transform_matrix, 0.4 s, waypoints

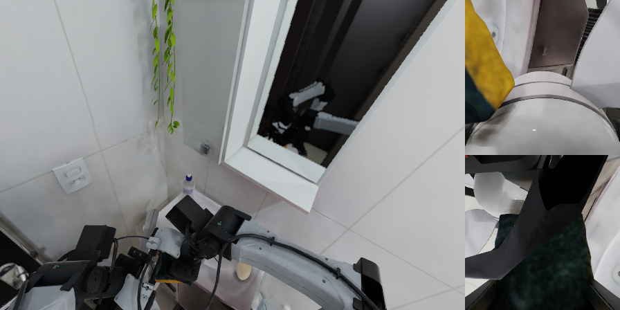R 243 -9 223, 16 37 -91, 86 -50 -5, 57. L 256 80 158, 10 -49 -86, -71 57 -41, 93. Camera 48 23 763, 67 -42 -61, -39 -90 19
right matrix: 0.478 0.864 0.160 0.243 0.782 -0.501 0.372 -0.009 0.401 -0.053 -0.914 0.223; gripper: 0.057
left matrix: -0.699 -0.708 0.102 0.256 -0.653 0.575 -0.493 0.080 0.290 -0.411 -0.864 0.158; gripper: 0.093

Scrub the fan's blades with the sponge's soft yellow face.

right matrix: 0.470 0.871 0.141 0.231 0.792 -0.487 0.368 -0.035 0.390 -0.061 -0.919 0.234; gripper: 0.042
left matrix: -0.696 -0.711 0.103 0.256 -0.655 0.568 -0.499 0.079 0.296 -0.414 -0.861 0.159; gripper: 0.074
